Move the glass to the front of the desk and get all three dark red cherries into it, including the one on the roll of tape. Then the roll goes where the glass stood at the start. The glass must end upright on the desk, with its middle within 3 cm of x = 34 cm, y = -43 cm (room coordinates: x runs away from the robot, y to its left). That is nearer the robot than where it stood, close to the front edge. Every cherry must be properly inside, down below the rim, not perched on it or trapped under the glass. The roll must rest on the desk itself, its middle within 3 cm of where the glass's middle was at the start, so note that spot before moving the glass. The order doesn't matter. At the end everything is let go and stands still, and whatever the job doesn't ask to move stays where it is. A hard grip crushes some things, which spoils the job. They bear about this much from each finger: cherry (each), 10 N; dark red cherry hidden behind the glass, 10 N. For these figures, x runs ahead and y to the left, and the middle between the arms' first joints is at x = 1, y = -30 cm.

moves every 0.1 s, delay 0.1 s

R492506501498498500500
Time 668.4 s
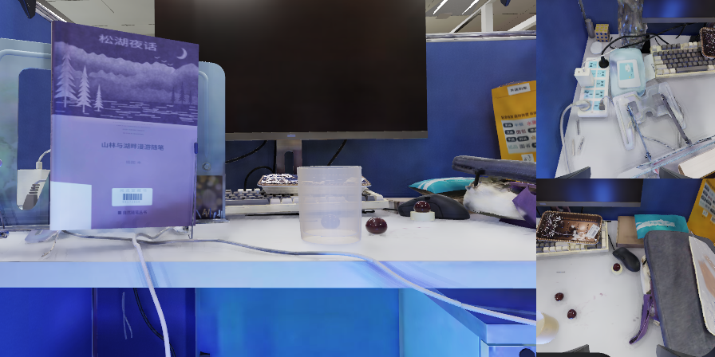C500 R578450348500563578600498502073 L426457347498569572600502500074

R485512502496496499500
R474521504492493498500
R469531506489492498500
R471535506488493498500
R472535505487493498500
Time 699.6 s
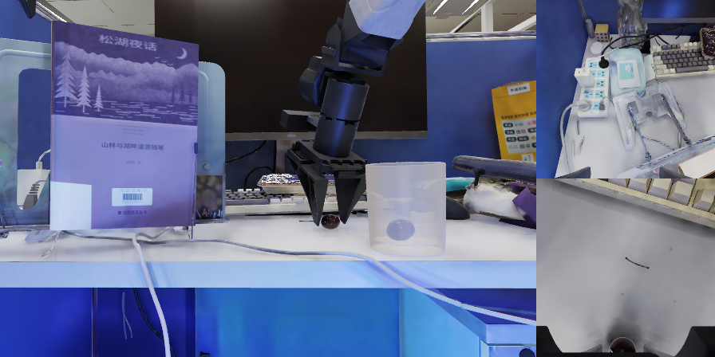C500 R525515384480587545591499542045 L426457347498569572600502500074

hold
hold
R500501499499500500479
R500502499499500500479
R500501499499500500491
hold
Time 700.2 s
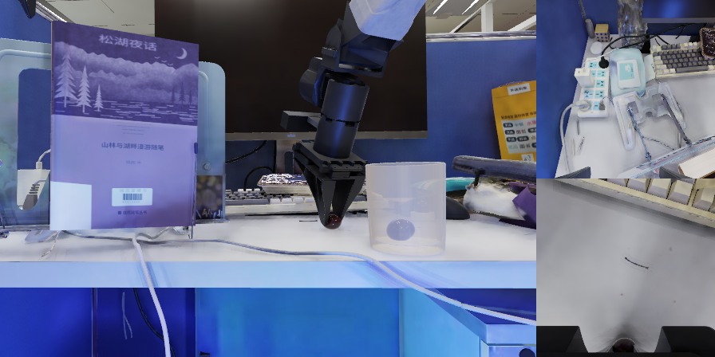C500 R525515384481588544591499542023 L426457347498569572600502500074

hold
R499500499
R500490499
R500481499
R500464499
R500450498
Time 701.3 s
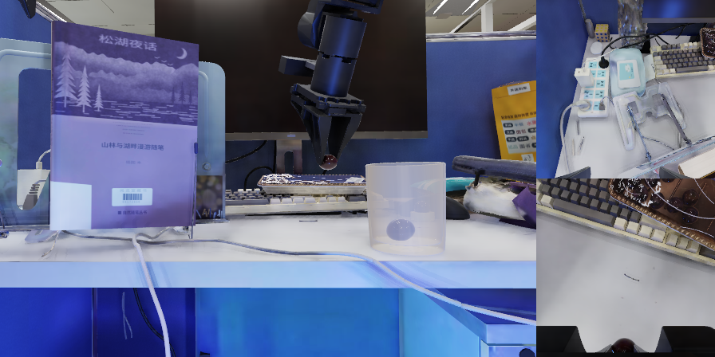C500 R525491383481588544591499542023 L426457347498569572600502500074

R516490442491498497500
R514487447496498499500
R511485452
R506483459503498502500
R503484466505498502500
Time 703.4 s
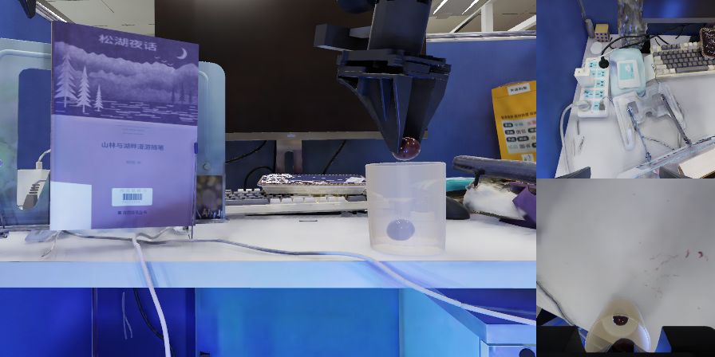C500 R538491346486594530589499546023 L426457347498569572600502500074

R498493496503500502500
R498495499
hold
hold
R500502500
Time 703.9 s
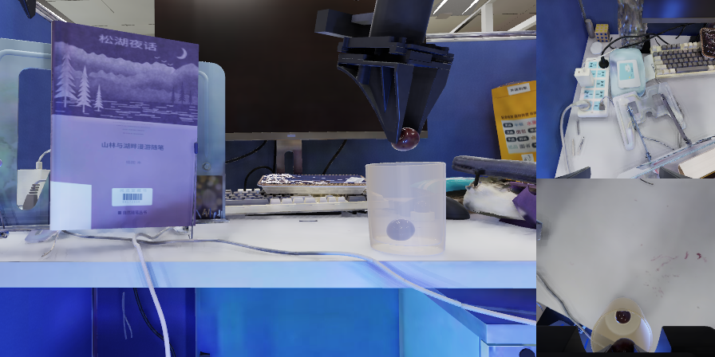C500 R538489345484593533589499545023 L426457347498569572600502500074

R500502499
R500502499
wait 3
R499513500
R498522501
R498528501
R498519503
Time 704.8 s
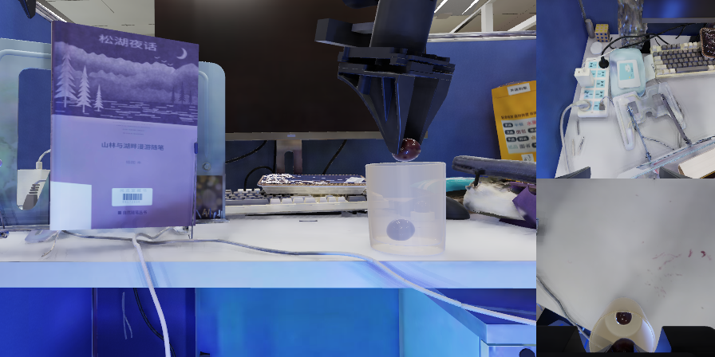C500 R538494343484593532589499546023 L426457347498569572600502500074

R497516506
R497516506
R498519505
R499519503
R499517503
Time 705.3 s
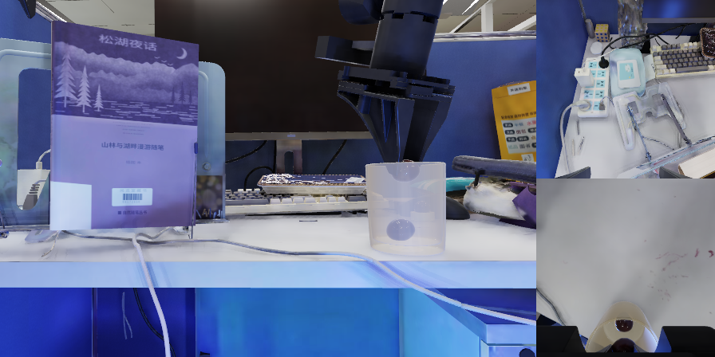C500 R537499344484593533589499546023 L426457347498569572600502500074

R498515503
R499515503
R499516502
R499514501
R499510501499500499508
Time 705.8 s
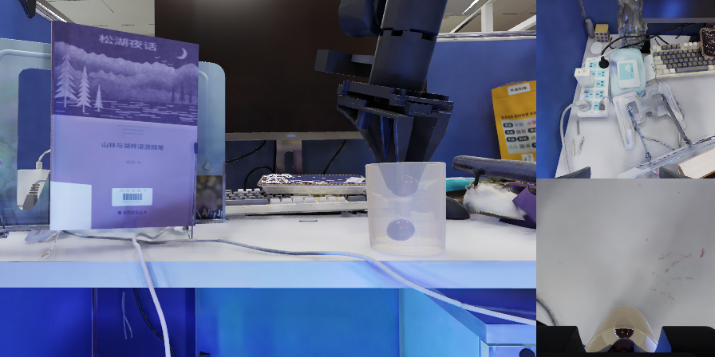C500 R537502345483593534589499546023 L426457347498569572600502500074

R499507502499500499508
R500506502499500499505
R501506501
R501506501
R501505501
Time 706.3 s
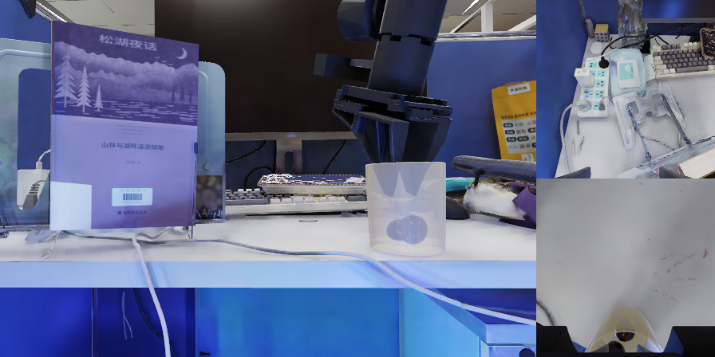C500 R537503345483593533589499546031 L426457347498569572600502500074

R501503501
hold
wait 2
R500489501
R501478500
R502457500
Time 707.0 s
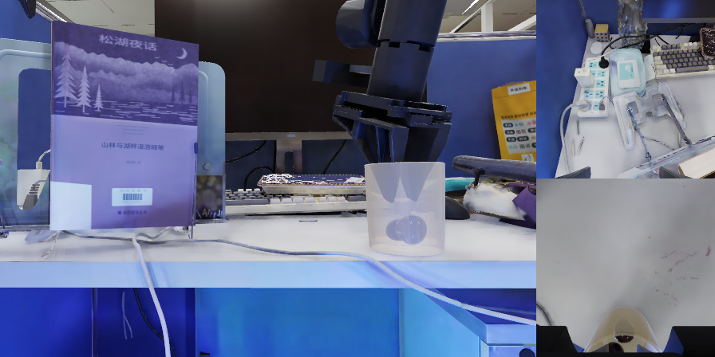C500 R537503345484593532589499546031 L426457347498569572600502500074

R505440500501501500500
R513449511502504501500
R522466519503506501500
R530484524502508500500
R531496528502508500506
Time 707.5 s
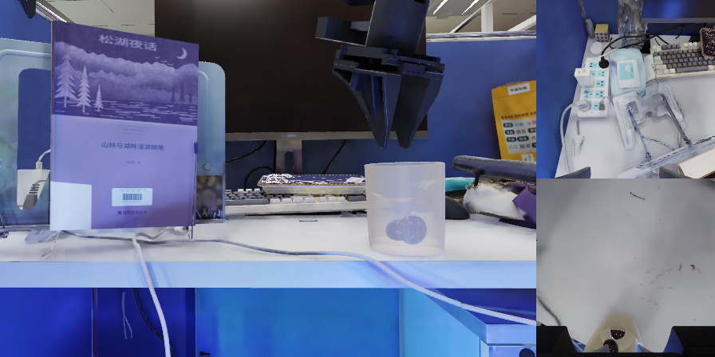C500 R541488353484591538592499540031 L426457347498569572600502500074

R527502532503506500506
R524505536504505500500
R516501528504503500500
R515498532506503501500
R516497535507504501500
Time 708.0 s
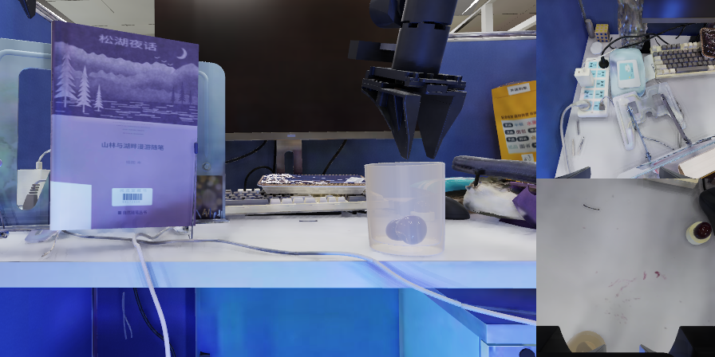C500 R550492363489591540595498530036 L426457347498569572600502500074

R520498542508505501500
R518498534506504501500
R518499533506504501500
R518499534506504501500
R520500541507505501500
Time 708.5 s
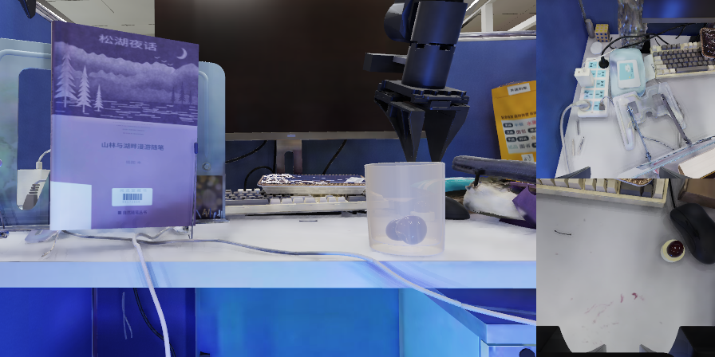C500 R556494376491588546597498523036 L426457347498569572600502500074

R517499532506504501500
R518500532506505501500
R518499532506505501500
R518498537506505501500
R518499532506505501500
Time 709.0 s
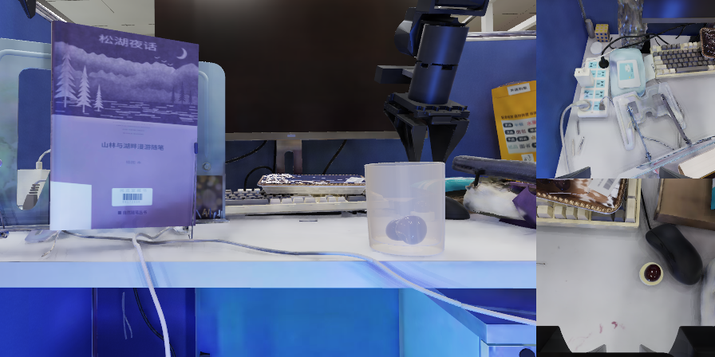C500 R563496389494585552599498515036 L426457347498569572600502500074

R516499526505505501500
R512499520504504501500
R510497519504504501500
R509497517503503501500
R508497514503503501500
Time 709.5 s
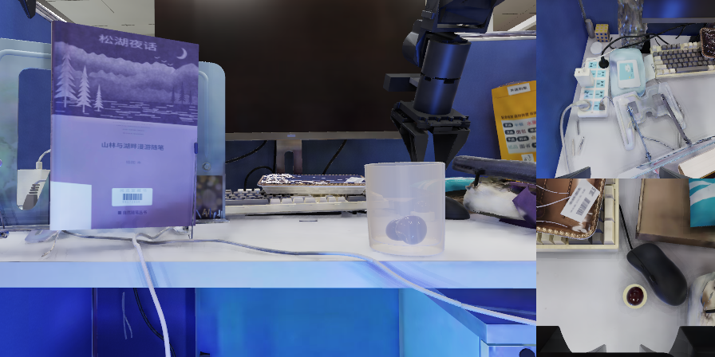C500 R568497397496583555599498510036 L426457347498569572600502500074

R508497513502503501500
R508498510502503501500
R508498510502503501500
R508499508
R506498508
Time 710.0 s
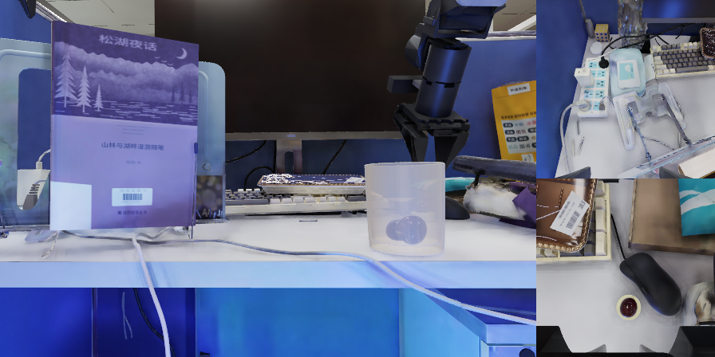C500 R570498400497582557600499508036 L426457347498569572600502500074

R505498506
R503498502
R503498501
R503498501
R503498501
R503498501
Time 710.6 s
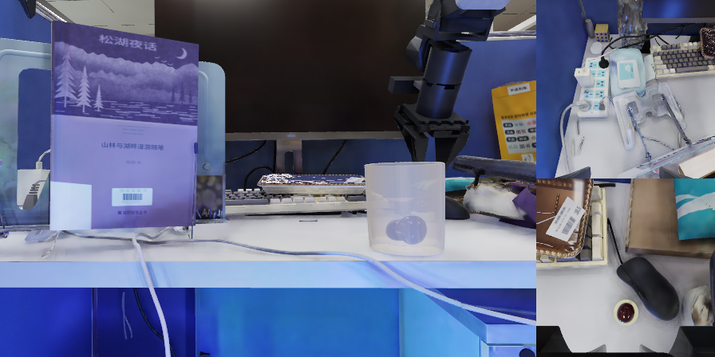C500 R571497402497581558600499507036 L426457347498569572600502500074

hold
R500501498
R499502497
R499502498
R499502498
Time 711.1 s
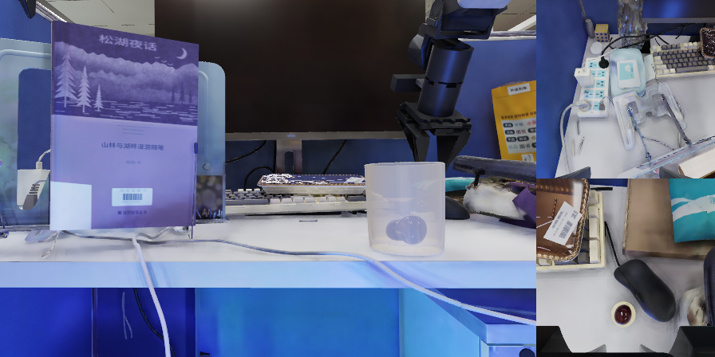C500 R571497402497581558600499506036 L426457347498569572600502500074

R499501499
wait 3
R499510510
R498518518
R498518519
R499520514
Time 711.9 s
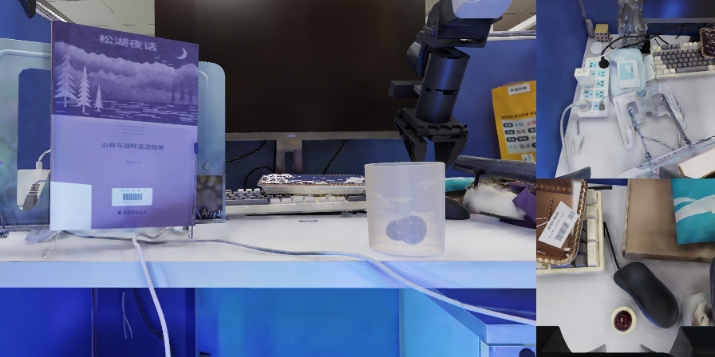C500 R571502406497582558600499506036 L426457347498569572600502500074

R499515509
R499510510
R499507512503500500500
R499505514504500500500
R499503514505500500500
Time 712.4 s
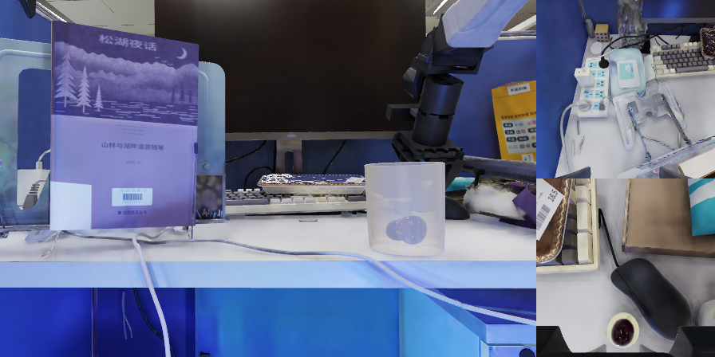C500 R571510407497584554600499506036 L426457347498569572600502500074

R499502513505500500500
R499501512504500500500
R499503512504500500500
R499503511504500500500
R499500509503500500500
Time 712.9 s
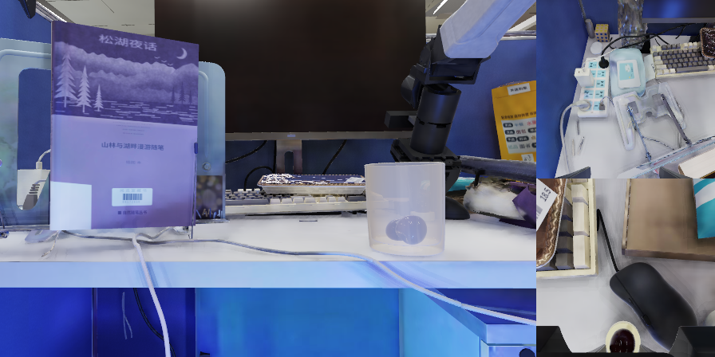C500 R571512409497583555600499506036 L426457347498569572600502500074

R499498508503500500500
R499496508504500500500
R499497506503500500500
R499497505
R499497505
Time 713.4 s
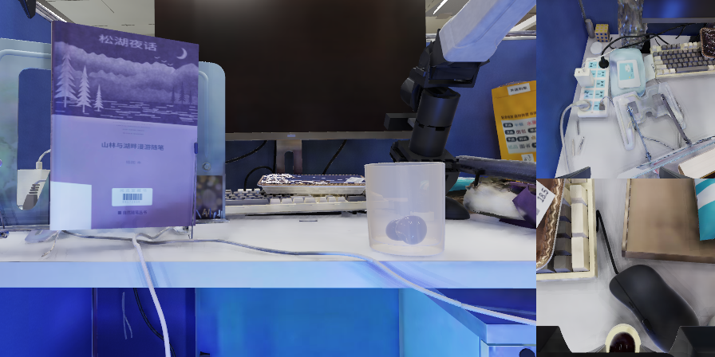C500 R571513410497583556600499506036 L426457347498569572600502500074

R499497505
R499498503
R500498502
hold
hold
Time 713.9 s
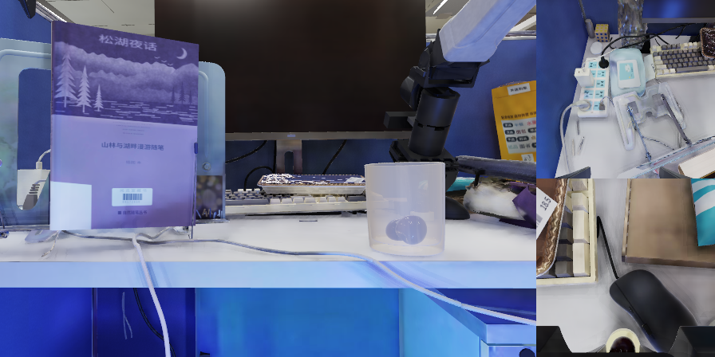C500 R571512411497582558600499506036 L426457347498569572600502500074

hold
R500500499500500500487
R500500499500500500487
R500500499500500500495
hold
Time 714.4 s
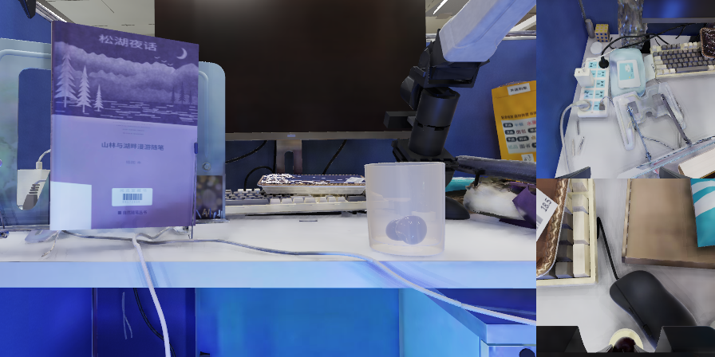C500 R571512411497581558600499506023 L426457347498569572600502500074

hold
hold
R500490498
R500479498
R495464489499498500500
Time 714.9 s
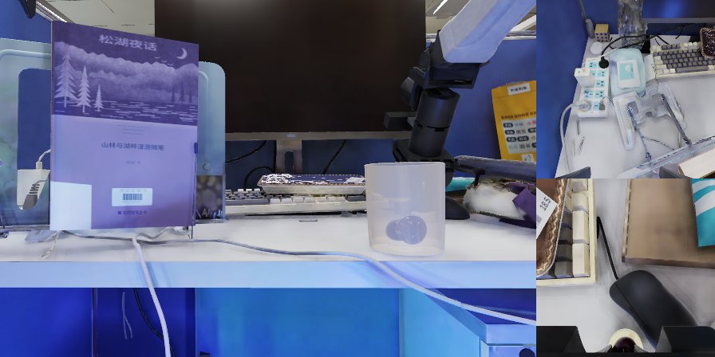C500 R571512411497582557600499506023 L426457347498569572600502500074

R490451481498497499500
R484454469497495499500
R479455462498493499500
R476460457498491499500
R482472470499493499500
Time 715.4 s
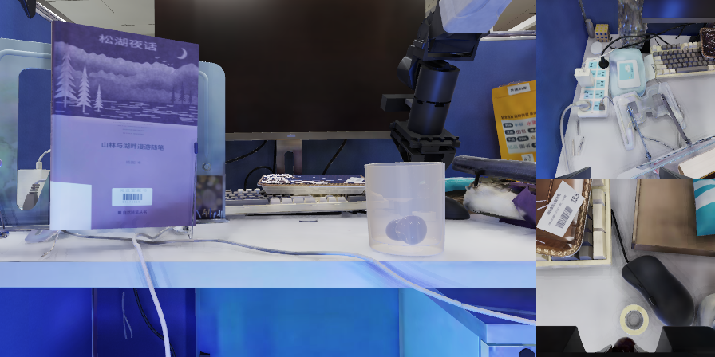C500 R566502400495585553599499510023 L426457347498569572600502500074

R484478473499493499500
R484483469498492499500
R481482460497491498500
R485478473500493499500
R482473475501492499500
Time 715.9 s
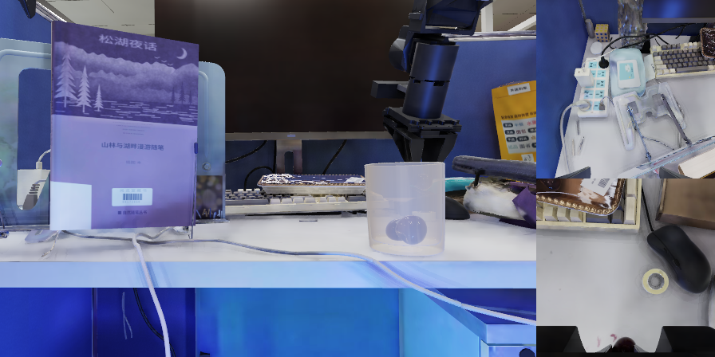C500 R560499387493588547598499518023 L426457347498569572600502500074

R482473472501492499500
R481477462498491499500
R486481470499493499500
R485481470498493499500
R484483467498492499500
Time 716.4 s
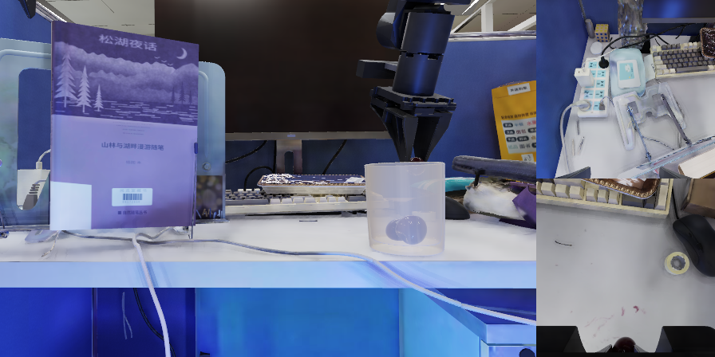C500 R553494377490588546597498526023 L426457347498569572600502500074

R483484461497492499500
R480484456496491499500
R479483456497491499500
R482485461497492499500
R484489462497493499500
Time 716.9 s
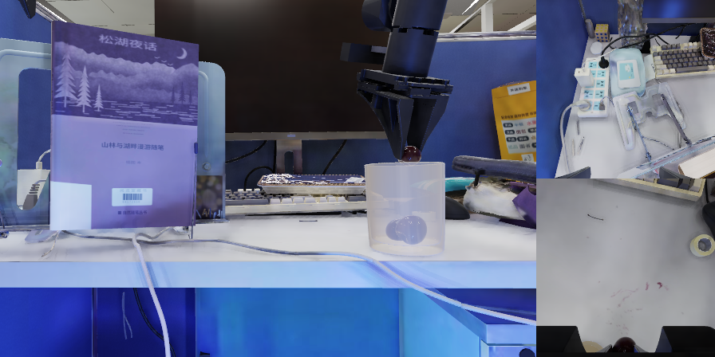C500 R545491362487591540594498535023 L426457347498569572600502500074

R486492465497493499500
R488494467497494499500
R491493475498496499500
R493492480499497500500
R495491483499498500500
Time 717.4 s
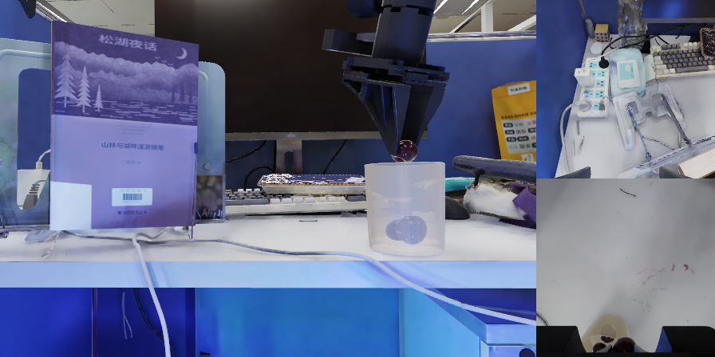C500 R540491352485592535590499543023 L426457347498569572600502500074

R496492483
R495492484499498500500
R496492485
R497492487
R497492487500499500500
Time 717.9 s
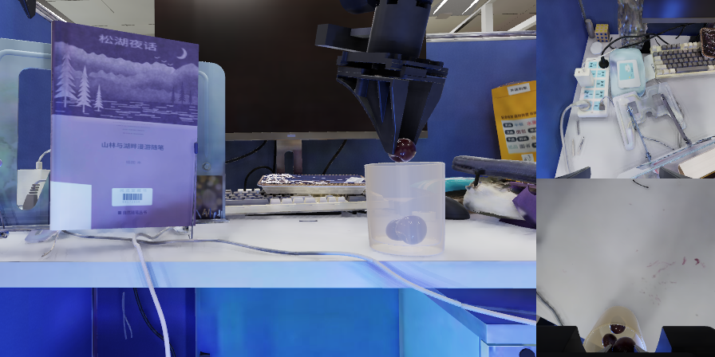C500 R538491348484593533589499545023 L426457347498569572600502500074

R497492487500498500500
R498492489
R500492492
R501492494
R502492495
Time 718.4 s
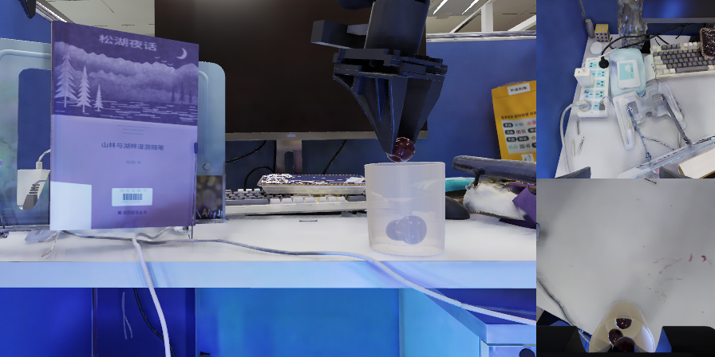C500 R537491346484593532589499546023 L426457347498569572600502500074

R502492495
R502492495
R501493496
R501495497
R500499499
hold
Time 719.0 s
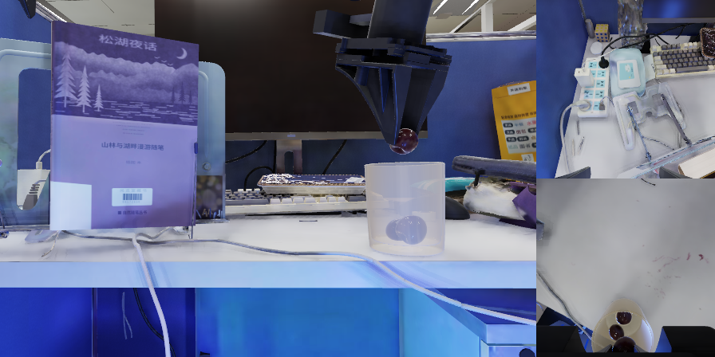C500 R537489344483593533589499546023 L426457347498569572600502500074

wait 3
R499512501
R499522502
R499528502
R498521504
R497517508
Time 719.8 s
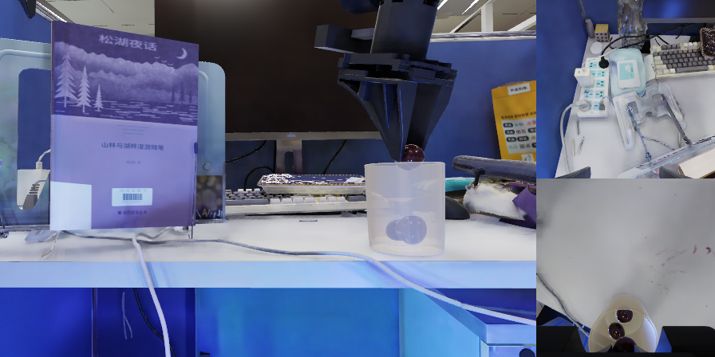C500 R538495342484594531589500546023 L426457347498569572600502500074

R496517509
R497519507
R498520505
R498519505
R497518506
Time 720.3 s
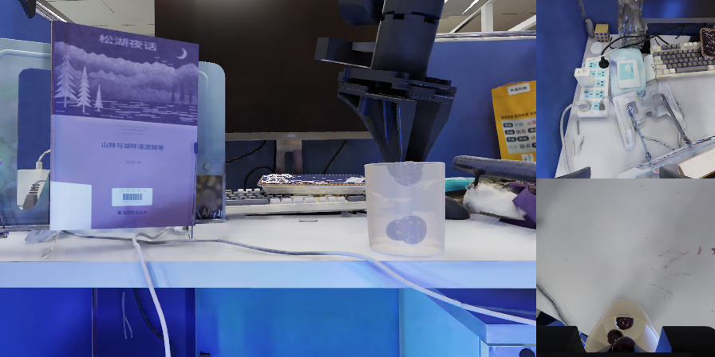C500 R537499343483593533589499546023 L426457347498569572600502500074

R498518505
R498518505
R498515504
R498513504499500500507
R498510504499500500507
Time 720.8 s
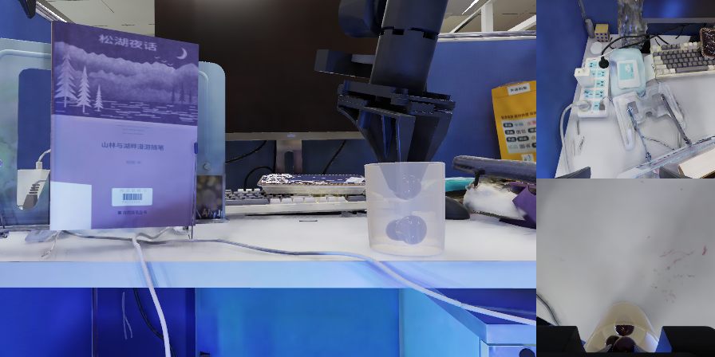C500 R537502344483593533589499546026 L426457347498569572600502500074

R499509503
R499508503
R499508504
R499507503
R499504502
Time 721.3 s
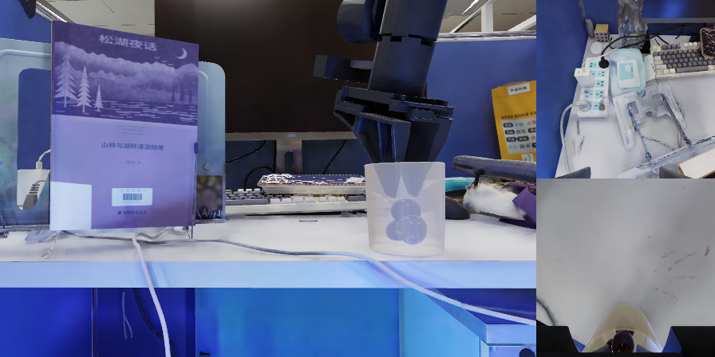C500 R537504344484593532589499546030 L426457347498569572600502500074

hold
hold
hold
hold
hold
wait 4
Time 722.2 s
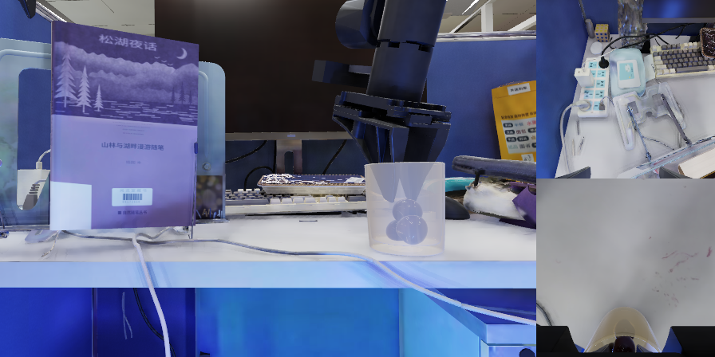C500 R537504345484593532589499546030 L426457347498569572600502500074

hold
hold
hold
hold
hold
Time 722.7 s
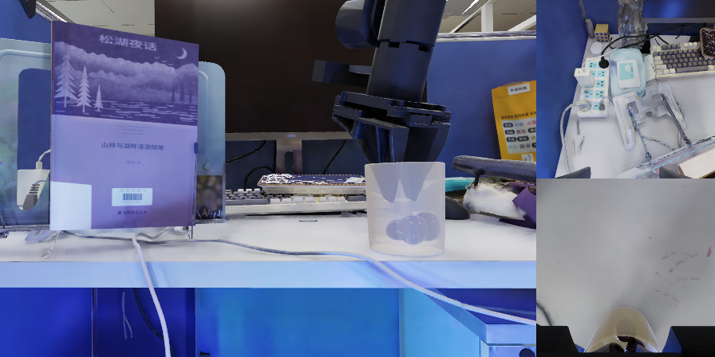C500 R537504345484593532589499546030 L426457347498569572600502500074

hold
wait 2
R501490499
R501480499
R502459499501501500500
R503440501
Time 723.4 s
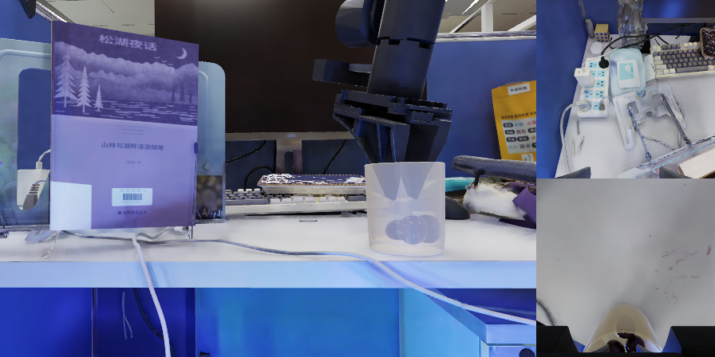C500 R537501344484594531589500546030 L426457347498569572600502500074

R510448513504507500500
R519465522504513500500
R524486522502515499500
R528502525500517498526
R526510531500517497526
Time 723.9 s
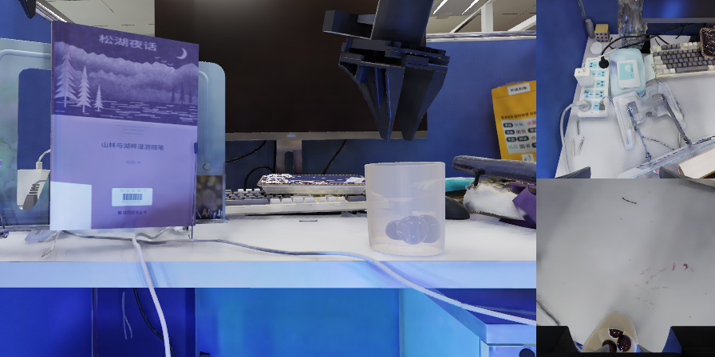C500 R541487353485591539594500535041 L426457347498569572600502500074

R522511532501516497515
R523509537503517498500
R523506541506518498500
R521504541507517498500
R523506543507518498500
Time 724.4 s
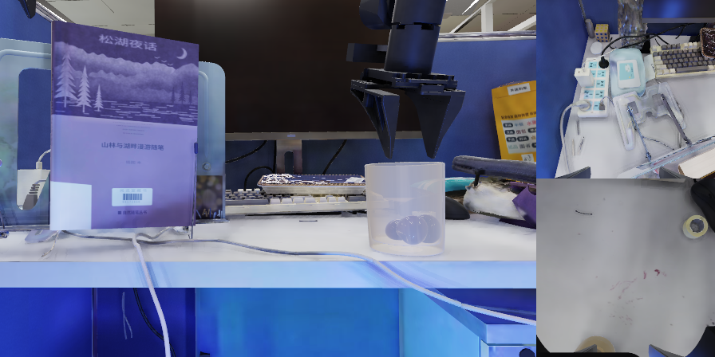C500 R548492365494591541599499516056 L426457347498569572600502500074

R523507544507518498500
R522507542506518498500
R524507542506518498500
R525507542506519498500
R523506539506518498500
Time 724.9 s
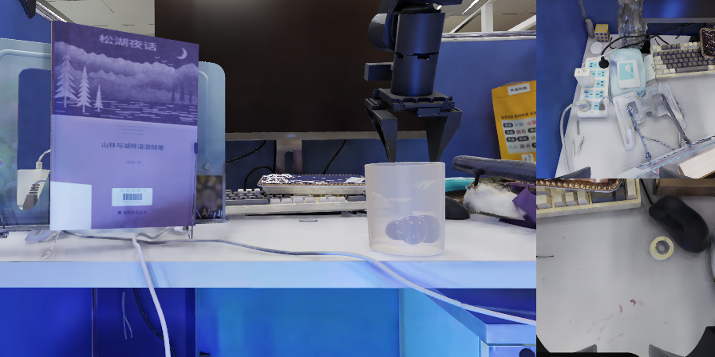C500 R555495380504588546600498496056 L426457347498569572600502500074

R524507539506518498500
R523508536505518498500
R522507534504516498500
R519507525503514498500
R518507517501512498500
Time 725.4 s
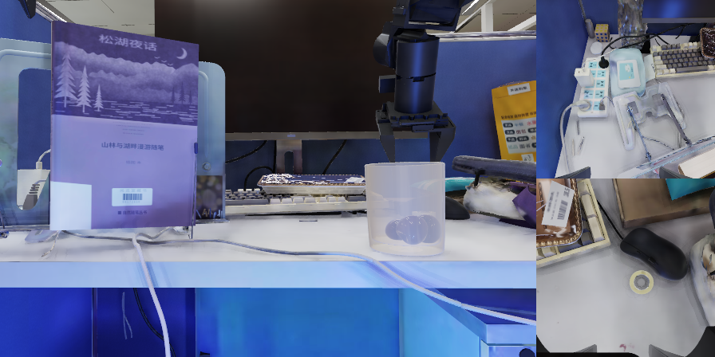C500 R561498395512585552597500477056 L426457347498569572600502500074

R516507511500510498500
R514507511500509498500
R514507509499508498500
R513507507499507498500
R513507506499507497500
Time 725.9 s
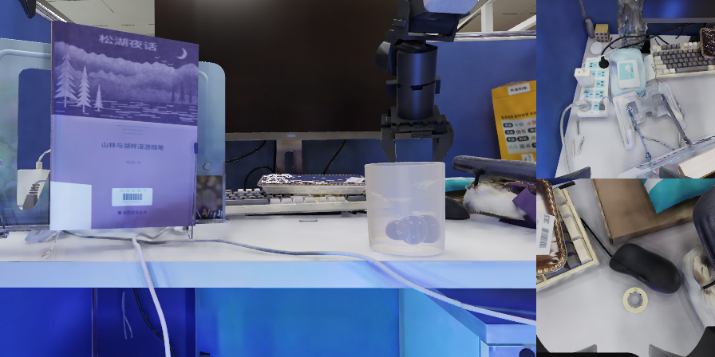C500 R564499400516584552595501469056 L426457347498569572600502500074

R512507505499506497500
R512507506499506497500
R511507505499506498500
R511507502498505498500
R510507499498504498500
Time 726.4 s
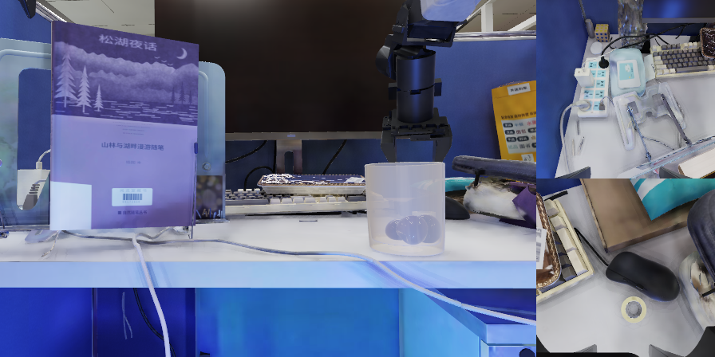C500 R565499403519583552593501465056 L426457347498569572600502500074

R509506498498503497500
R508506498498502497500
R507505499498502497500
R506505499498502498500
R505504499
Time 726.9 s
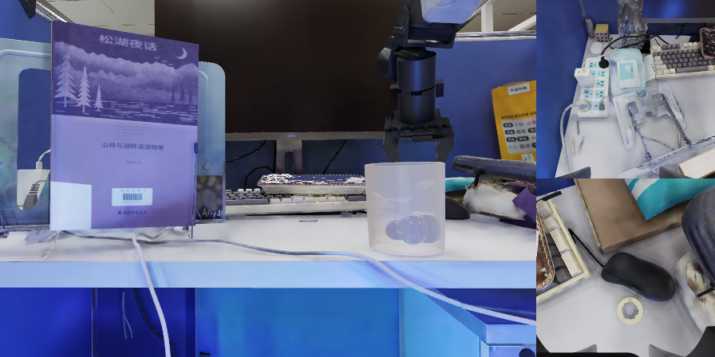C500 R566500403521583551593499463056 L426457347498569572600502500074

R503502499
hold
hold
R499499501
R499499501
R499499501
R499499501
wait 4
R504508510
R509516516
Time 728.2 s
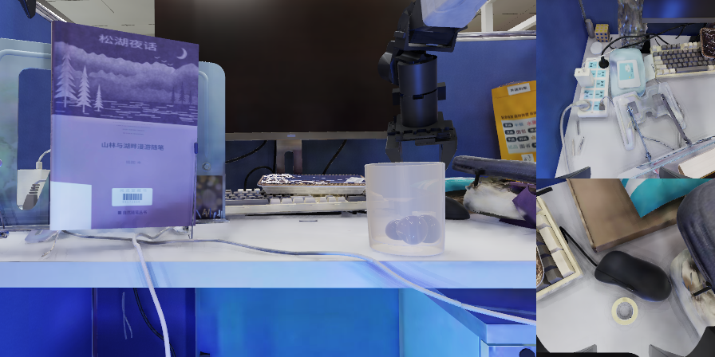C500 R567501403522584550592498462056 L426457347498569572600502500074

R509518516
R509524509
R506523505
R503520506
R501516508
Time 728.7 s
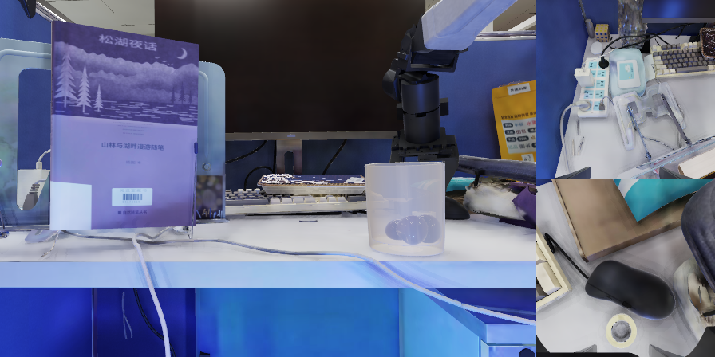C500 R571508407524584549592498460056 L426457347498569572600502500074

R501514508
R501512507
R501510507
R501509507
R500511507
